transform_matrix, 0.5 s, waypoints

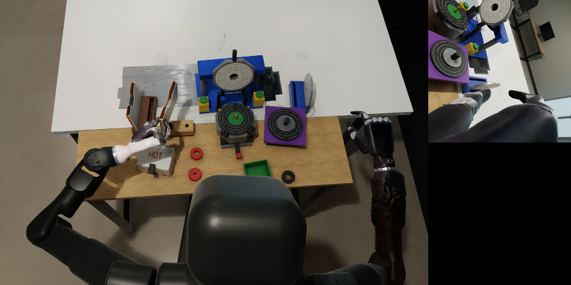R 479 -331 259, 73 57 -37, 55 -16 82, 22, tips -19 85 181, -20 127 190, -27 87 128, -44 92 126, -64 97 121. L 467 211 211, 95 -28 16, -26 -96 -11, 11, tips -2 108 162, -3 146 167, 13 111 115, 30 104 112, 46 110 111. Camera -16 42 1180, 40 1 -92, 5 -100 1
right matrix: -0.407 0.548 0.731 0.479 0.804 -0.165 0.571 -0.331 0.433 0.820 -0.373 0.259; gripper: 0.022; thumb: -0.019 0.085 0.181; index: -0.020 0.127 0.190; middle: -0.027 0.087 0.128; ring: -0.044 0.092 0.126; little: -0.064 0.097 0.121
left matrix: -0.180 -0.260 0.949 0.467 -0.065 -0.959 -0.275 0.211 0.982 -0.112 0.155 0.211; gripper: 0.011; thumb: -0.002 0.108 0.162; index: -0.003 0.146 0.167; middle: 0.013 0.111 0.115; ring: 0.030 0.104 0.112; little: 0.046 0.110 0.111

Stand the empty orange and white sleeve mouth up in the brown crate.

right matrix: -0.317 0.422 0.849 0.494 0.835 -0.301 0.461 -0.379 0.451 0.855 -0.257 0.256; gripper: 0.030; thumb: -0.019 0.086 0.181
left matrix: -0.101 0.001 0.995 0.522 -0.004 -1.000 0.001 0.288 0.995 -0.004 0.101 0.171; gripper: 0.000
